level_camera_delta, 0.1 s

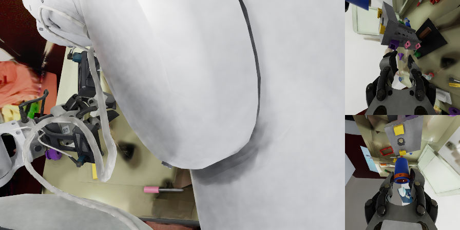R -133 556 287, 22 97 6, -9 -4 100, 39. L -282 660 269, 73 48 49, -12 80 -59, 24. Camera 847, -21 92 34, 97 23 0

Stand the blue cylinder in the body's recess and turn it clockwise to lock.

R485503500499494499461 L500500500500500500501
